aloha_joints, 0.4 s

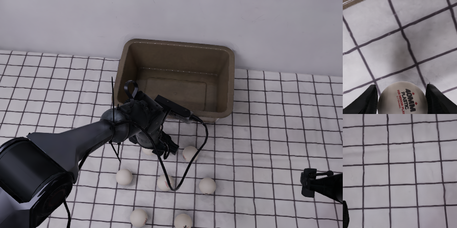R joints -1 66 -36 1 34 -2, 274 -292 144, 49 1 -87, 1 -100 -1, 100. L joints -33 116 -77 5 46 -14, 361 95 40, 16 1 -99, -36 -93 -7, 39. Camera 2 8 815, 50 5 -86, 11 -99 0
[-0.575, 2.025, -1.351, 0.091, 0.808, -0.243, 0.39, -0.011, 1.158, -0.628, 0.025, 0.586, -0.027, 1.00]

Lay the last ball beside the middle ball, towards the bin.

[-0.573, 2.064, -1.357, 0.083, 0.806, -0.234, 0.57, -0.011, 1.158, -0.628, 0.025, 0.586, -0.027, 1.00]
